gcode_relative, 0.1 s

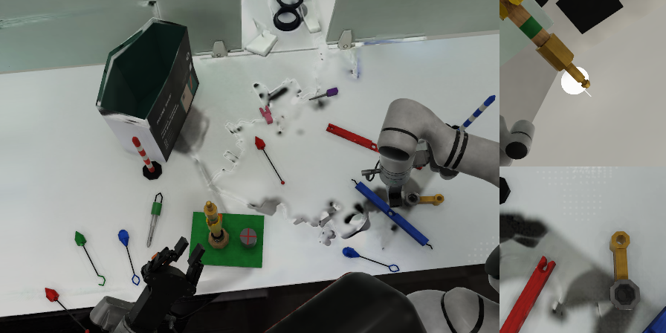R 199 -374 68, -13 -20 -97, -85 53 1, 28. L 278 52 341, 30 -86 40, 57 50 65, 25. Camera 124 49 1017, 30 -20 -93, -57 -82 0

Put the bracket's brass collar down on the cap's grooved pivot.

T1 G91 G1 X-1.1 Y-2.9 Z-1.6 A-0.5 B0.1 C-0.7 S27.5
T2 G91 G1 X0.0 Y0.0 Z0.0 A0.0 B0.0 C0.0 S25.7
